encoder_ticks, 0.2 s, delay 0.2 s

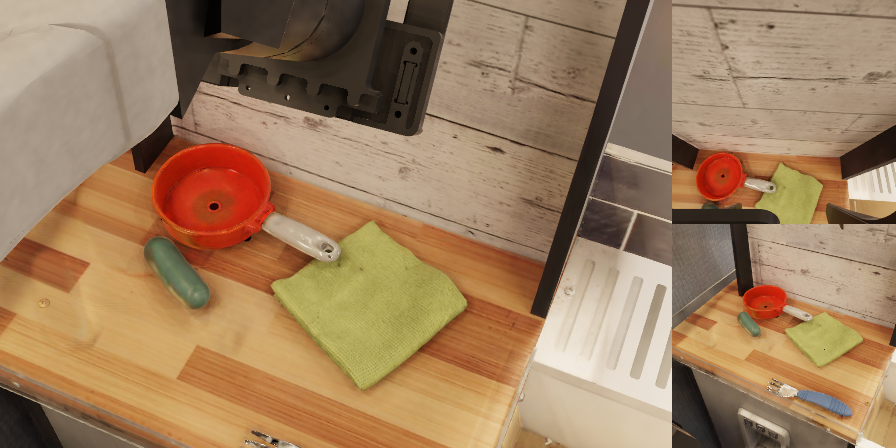R joints -3 73 70 -42 -3 -5, 333 -11 223, 72 2 -69, 5 -100 3, 74. Camera -22 -168 622, 55 24 -80, 41 -91 0
2018,2873,2850,1573,2016,1989,74

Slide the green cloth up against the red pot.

1959,2929,2777,1574,1905,1818,74
